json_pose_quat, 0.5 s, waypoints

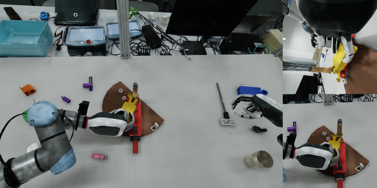R 460 -505 226, 16 97 -20, 95 -21 -24, 38, tips -29 109 192, -30 162 193, -52 159 185, -19 106 114, -62 116 85. L 487 3 121, 46 -23 -86, 45 89 0, 63, tips -66 -92 182, -64 -173 186, -84 -159 173, -37 -102 119, -79 -117 77. Camera 186 -29 844, 50 -7 -86, -6 -100 5
{"right": {"position": [0.460, -0.505, 0.226], "rotation": [0.465, -0.648, -0.423, -0.429], "gripper": 0.038, "thumb": [-0.029, 0.109, 0.192], "index": [-0.030, 0.162, 0.193], "middle": [-0.052, 0.159, 0.185], "ring": [-0.019, 0.106, 0.114], "little": [-0.062, 0.116, 0.085]}, "left": {"position": [0.487, 0.003, 0.121], "rotation": [0.258, 0.226, 0.938, -0.060], "gripper": 0.063, "thumb": [-0.066, -0.092, 0.182], "index": [-0.064, -0.173, 0.186], "middle": [-0.084, -0.159, 0.173], "ring": [-0.037, -0.102, 0.119], "little": [-0.079, -0.117, 0.077]}}

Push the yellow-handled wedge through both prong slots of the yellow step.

{"right": {"gripper": 0.042, "index": [-0.030, 0.161, 0.193], "ring": [-0.018, 0.106, 0.114]}, "left": {"position": [0.493, 0.000, 0.121], "rotation": [0.254, 0.221, 0.940, -0.060], "gripper": 0.017, "index": [-0.064, -0.173, 0.185]}}
